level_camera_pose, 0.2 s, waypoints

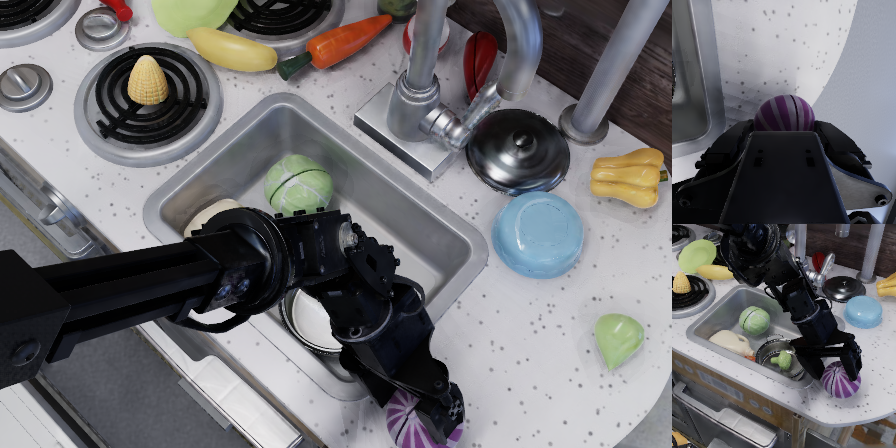R 53 493 111, 40 85 -34, 65 -52 -56, 49. Camera 550, 0 89 45, 100 0 0
R513623278540585466565448444049

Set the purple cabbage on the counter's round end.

R513626277539585465565447445044
